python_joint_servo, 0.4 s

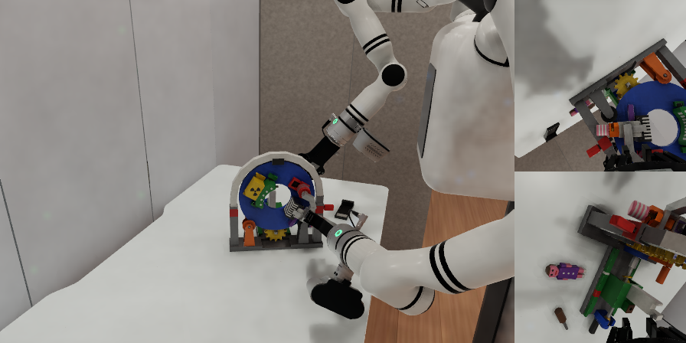R joints 91 89 -32 124 0 -72 218, 342 -138 128, 62 15 -77, 51 67 54, 24. L joints 11 -105 -48 -70 -152 44 -183, 253 26 121, 51 -84 -21, 78 35 51, 20. Camera 117 763 515, 32 -88 -37, -94 -34 0
right.servo_j([1.596, 1.550, -0.567, 2.168, -0.004, -1.253, 3.797])
right.gripper.move(0.024)
left.servo_j([0.190, -1.825, -0.836, -1.229, -2.652, 0.769, -3.194])
left.gripper.move(0.020)

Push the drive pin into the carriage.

right.servo_j([1.504, 1.509, -0.457, 2.164, 0.072, -1.257, 3.949])
left.gripper.move(0.019)
